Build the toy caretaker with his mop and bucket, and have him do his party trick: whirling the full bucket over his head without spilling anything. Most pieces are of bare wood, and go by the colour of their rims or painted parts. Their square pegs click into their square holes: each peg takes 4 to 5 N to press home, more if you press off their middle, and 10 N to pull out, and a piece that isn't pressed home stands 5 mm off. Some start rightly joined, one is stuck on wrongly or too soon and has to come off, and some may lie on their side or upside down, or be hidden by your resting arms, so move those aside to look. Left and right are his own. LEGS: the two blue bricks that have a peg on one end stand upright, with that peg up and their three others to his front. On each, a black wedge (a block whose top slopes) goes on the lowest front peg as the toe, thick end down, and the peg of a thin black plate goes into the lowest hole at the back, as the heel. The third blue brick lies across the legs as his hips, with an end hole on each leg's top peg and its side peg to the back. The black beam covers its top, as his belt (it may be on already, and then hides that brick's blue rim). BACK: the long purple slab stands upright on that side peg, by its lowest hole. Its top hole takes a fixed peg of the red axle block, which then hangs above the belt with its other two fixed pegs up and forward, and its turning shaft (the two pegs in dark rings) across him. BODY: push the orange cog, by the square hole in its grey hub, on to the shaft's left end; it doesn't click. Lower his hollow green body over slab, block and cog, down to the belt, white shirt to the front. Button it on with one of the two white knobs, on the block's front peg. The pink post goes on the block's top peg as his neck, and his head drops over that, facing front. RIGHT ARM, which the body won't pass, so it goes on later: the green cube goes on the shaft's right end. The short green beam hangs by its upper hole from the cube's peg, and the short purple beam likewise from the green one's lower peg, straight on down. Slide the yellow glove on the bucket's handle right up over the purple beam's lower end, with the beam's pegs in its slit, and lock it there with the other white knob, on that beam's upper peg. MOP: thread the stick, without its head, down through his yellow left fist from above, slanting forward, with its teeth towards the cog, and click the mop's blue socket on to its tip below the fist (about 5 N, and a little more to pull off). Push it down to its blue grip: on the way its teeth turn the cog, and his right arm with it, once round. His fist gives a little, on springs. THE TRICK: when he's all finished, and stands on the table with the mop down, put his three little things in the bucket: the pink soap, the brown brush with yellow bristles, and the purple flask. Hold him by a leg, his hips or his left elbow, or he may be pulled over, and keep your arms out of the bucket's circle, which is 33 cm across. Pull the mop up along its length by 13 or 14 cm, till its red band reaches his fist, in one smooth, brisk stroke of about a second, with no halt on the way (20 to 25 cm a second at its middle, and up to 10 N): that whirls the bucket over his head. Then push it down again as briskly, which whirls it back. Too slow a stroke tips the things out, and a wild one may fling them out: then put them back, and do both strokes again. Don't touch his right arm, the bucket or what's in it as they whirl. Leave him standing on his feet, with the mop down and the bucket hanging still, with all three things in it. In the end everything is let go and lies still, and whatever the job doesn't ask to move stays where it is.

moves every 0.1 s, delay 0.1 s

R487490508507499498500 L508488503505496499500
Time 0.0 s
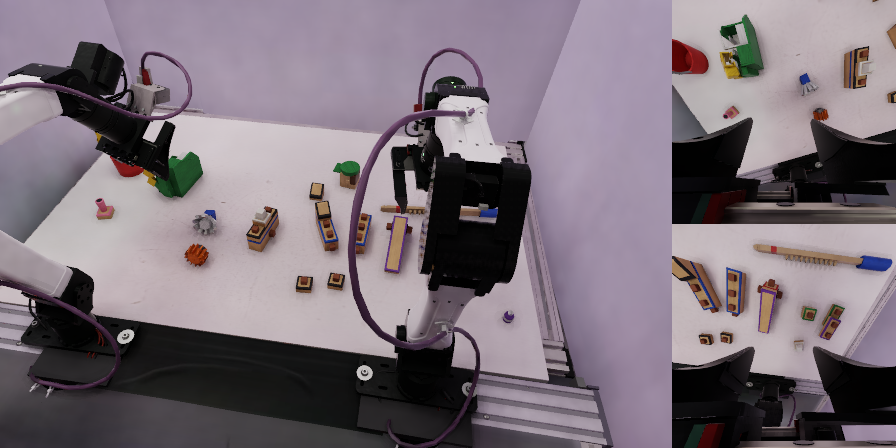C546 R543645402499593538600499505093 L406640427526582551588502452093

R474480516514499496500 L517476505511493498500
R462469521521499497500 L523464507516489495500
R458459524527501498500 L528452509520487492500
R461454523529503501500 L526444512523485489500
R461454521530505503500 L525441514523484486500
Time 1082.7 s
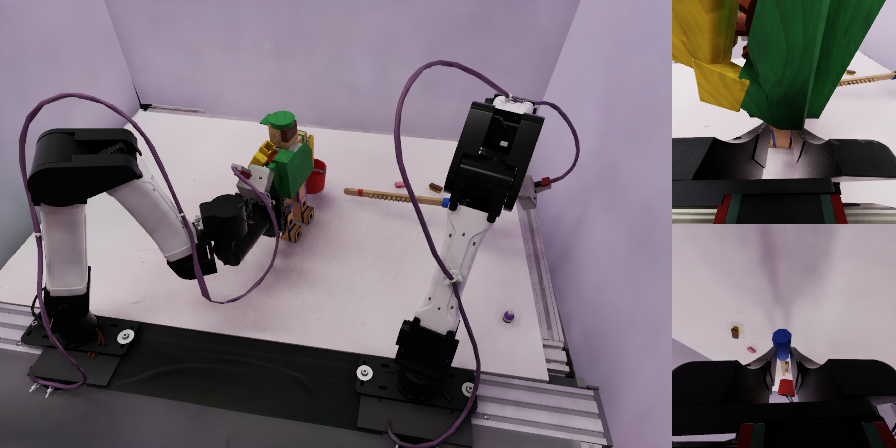C546 R568666425498599511468509406022 L471657422537502593593498463032

R501492504502501497490 L503506501
R501492504502501497490 L503506501
R501492504502501498490 L503506501
R501492504502501498490 L503506501
R501492504502501498490 L503506501
R501492504502501498490 L503506501
R500492503502501498490 L503506501
R500492503502501498490 L503506501
R500492504502501498490 L503506501
R506477510507500494490 L503506501
R511462517511498490490 L503506501
R516447521515497486490 L503506501
R518436523518497484490 L503506501
R517429520519496482490 L503506501
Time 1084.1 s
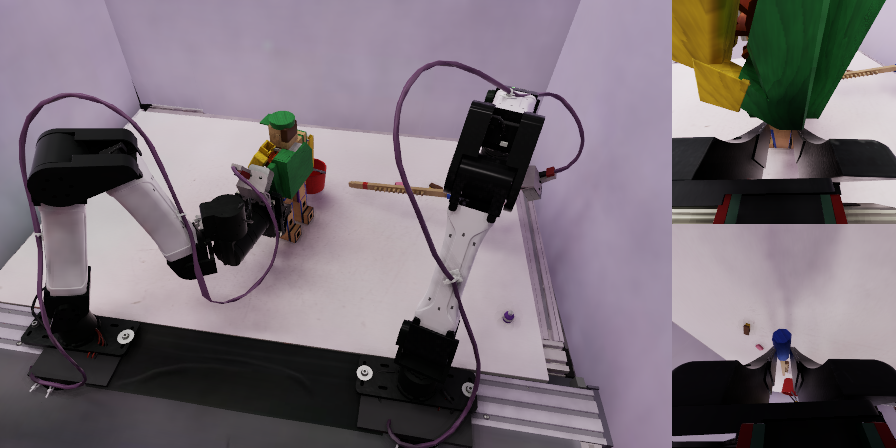C546 R571658430505598519469519407022 L471657422537502593593498463032

R516427517519496482490 L503506501
R515425515518496481490 L503506501
R515422514519496480490 L503506501
R513417511519496479490 L503506501
R511412507520496478490 L503506501
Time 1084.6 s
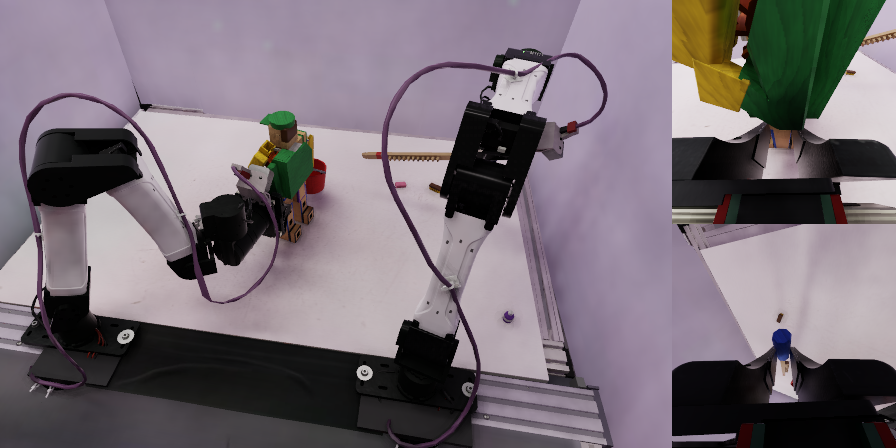C546 R577636436521590538477542412022 L471657422537502593593498463032

R507407503521496477490 L503506501
R503405500521496476490 L503506501
R500428499516497481490 L503506501
R496428497516497481490 L503506501
R493428495516497480490 L503506501
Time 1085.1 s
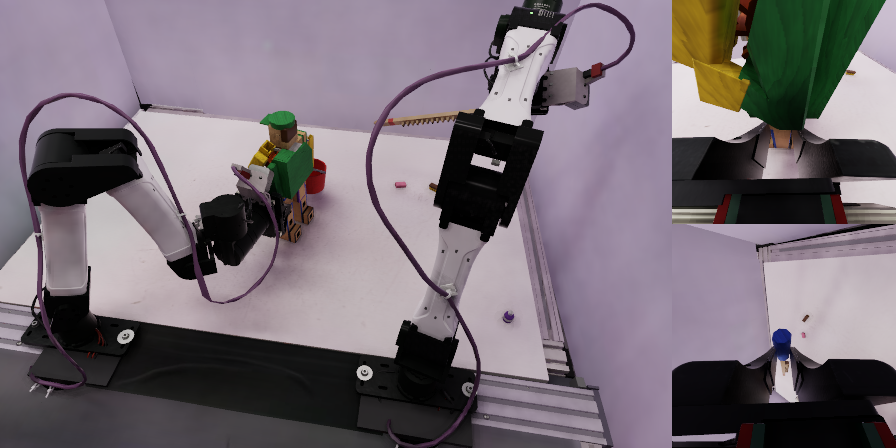C546 R579610436536576554490561421022 L471657422537502593593498463032

R487419492518496478490 L503506501
R488429493516496481490 L503506501
R485422489518496480490 L503506501
R481422485518496479490 L503506501
R473420483518495478490 L503506501
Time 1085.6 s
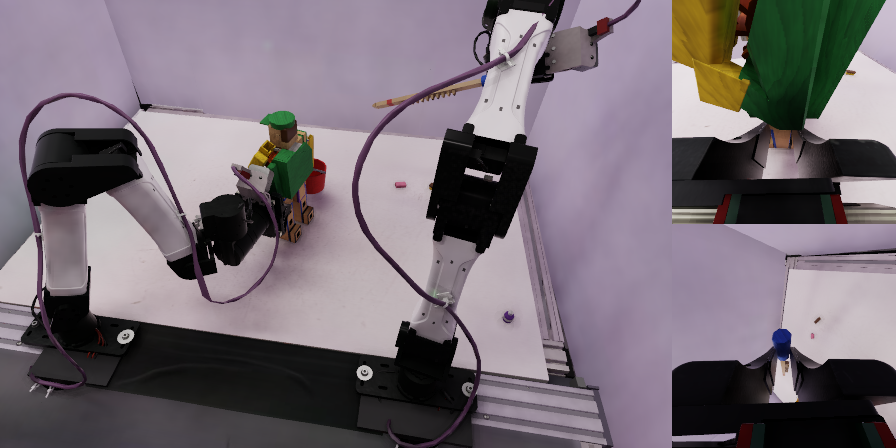C546 R574592433544562565506570429022 L471657422537502593593498463032

R478433486516496482490 L503506501
R475432481517495482490 L503506501
R473435477517496481490 L503506501
R462436472517493479490 L503506501
R453434467518490479490 L503506501
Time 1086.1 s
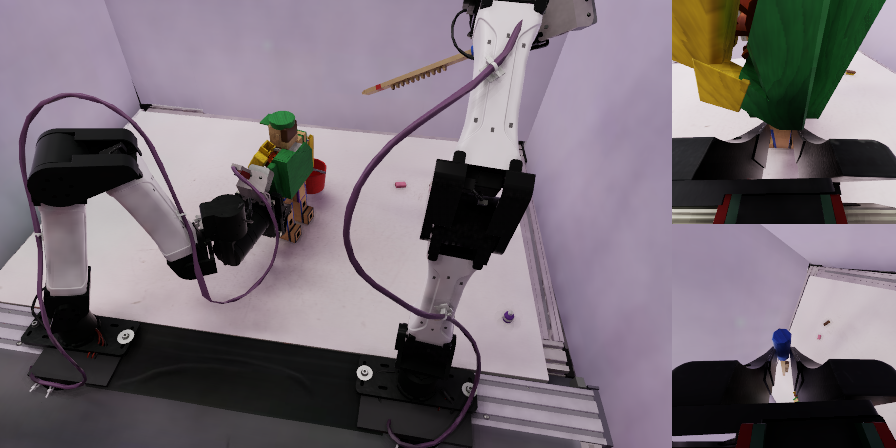C546 R560574426546545576527575439022 L471657422537502593593498463032

R459442465518491481490 L503506501
R469454467515494483490 L503506501
R474465473513495485490 L503506501
R484474486510498489490 L503506501
R485476485510497490490 L503506501
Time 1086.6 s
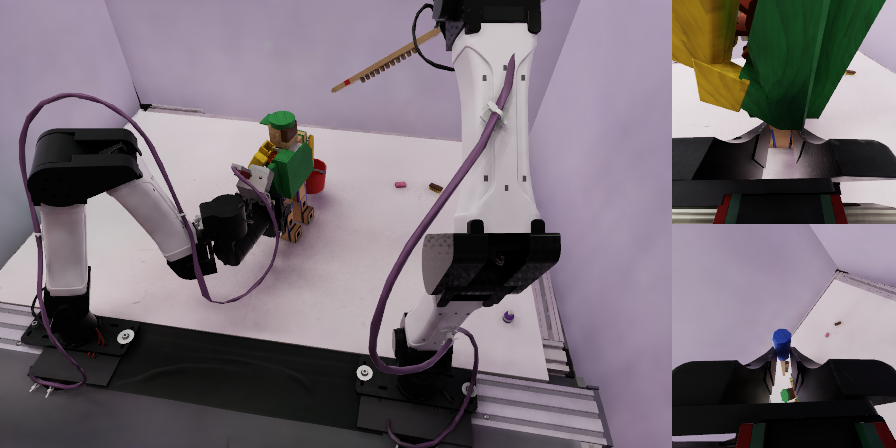C546 R543560412539527588548575455022 L471657422537502593593498463032

R485475481511497490490 L503506501
R478473473512494489490 L503506501
R484473477512496492490 L503507501
R486471475513496492490 L503506501
R486475476512495491490 L503506501
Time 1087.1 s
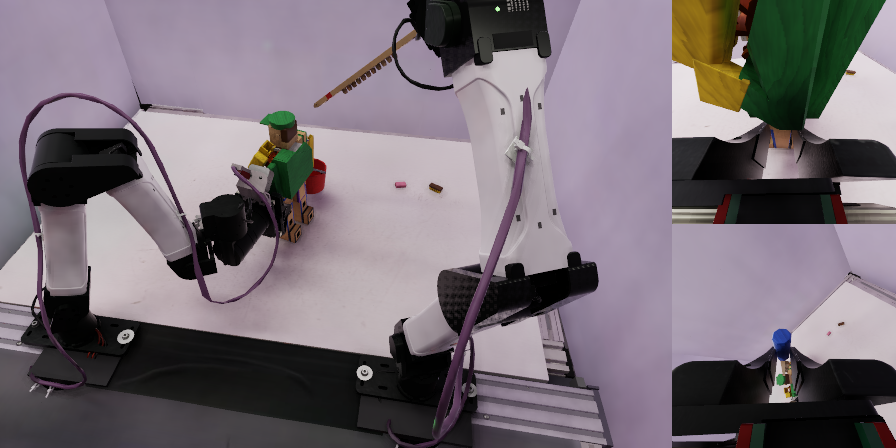C546 R535555402532518593560572465022 L471657422537502593593498463032

R481479478511493490490 L503506501
R472482486508492489490 L503506501
R469481495507493488490 L503506501
R478483502506497491490 L503506501
R478487512504499492490 L503506501
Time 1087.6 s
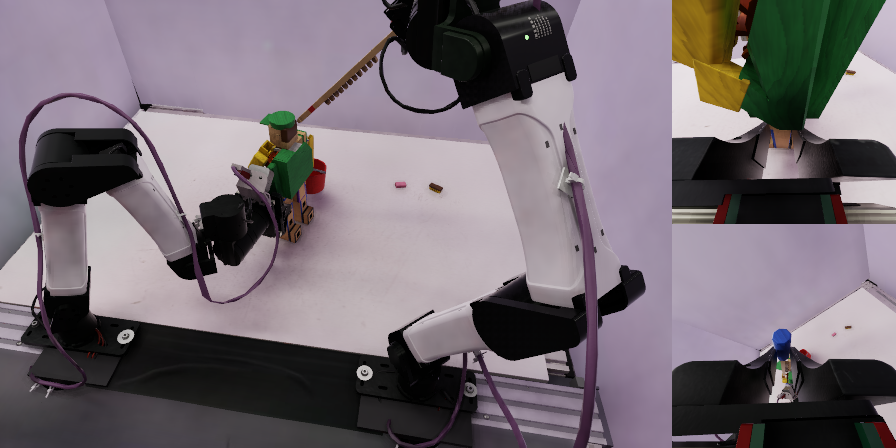C546 R522553395516510598575563481022 L471657422537502593593498463032

R478488516503501493490 L503506501
R472486515503500494490 L503506501
R467486514503498495490 L503506501
R480486510504500497490 L503506501
R485490507504501499490 L503506501
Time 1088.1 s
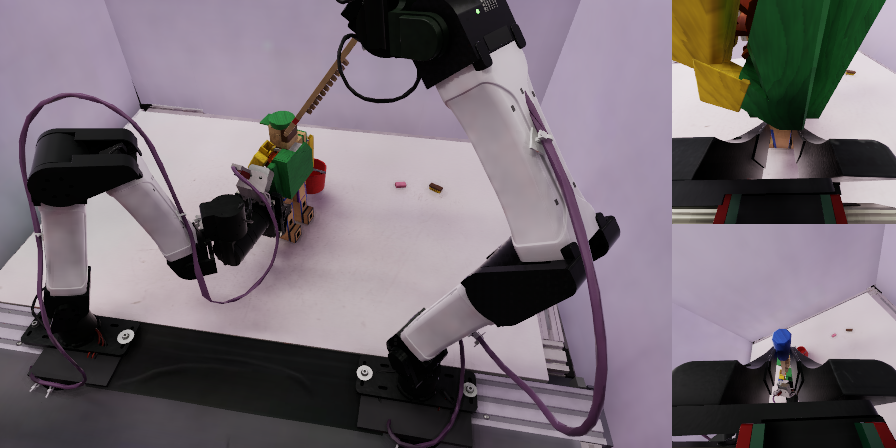C546 R510554401513513598583552482022 L471657422537502593593498463032

R487492505504501500490 L503506501
R488490502506501501490 L503506501
R490490503506501502490 L503506501
R492494505505502502490 L503506501
R493499506504503502490 L503506501
